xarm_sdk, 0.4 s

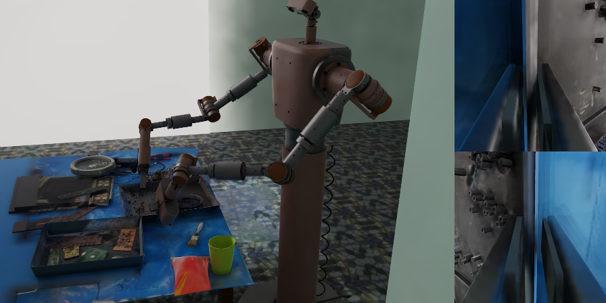R 621 -261 25, 21 63 -75, -4 -76 -65, 10. L 613 26 25, 14 -64 -76, -3 -77 64, 7. Camera 932 1683 888, -32 -88 -34, -94 34 0
right.set_servo_cartesian([620.8, -261.0, 25.4, -138.9, -7.6, -9.5])
right.set_gripper_position(112)
left.set_servo_cartesian([612.9, 26.2, 24.6, 139.6, -7.3, 3.8])
left.set_gripper_position(80)

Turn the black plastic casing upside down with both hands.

right.set_servo_cartesian([621.1, -260.6, 25.6, -139.0, -7.7, -8.9])
right.set_gripper_position(0)
left.set_servo_cartesian([613.0, 26.3, 25.1, 139.7, -7.6, 3.7])
left.set_gripper_position(0)
